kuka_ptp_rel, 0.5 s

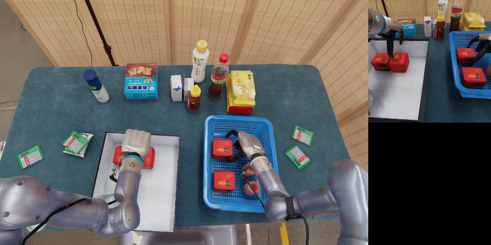R joints 54 -81 -10 -97 -29 69 7, 427 -234 49, 15 75 -64, 98 -20 0, 86, tips -25 75 131, -35 146 135, -34 80 85, -48 80 71, -62 79 58. L joints -100 -85 -2 -105 -21 70 50, 430 81 110, -2 2 -100, 97 -24 -3, 83, tips -5 74 136, 7 145 142, 19 78 94, 34 77 79, 51 79 68. Camera 199 -22 831, 41 -7 -91, -12 -99 2

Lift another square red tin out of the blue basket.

R: GRIP(84.7)
L: PTP_REL {A1 -0.72, A2 2.16, A3 -0.62, A4 -1.82, A5 -1.16, A6 -0.16, A7 0.56}
L: GRIP(89.2)
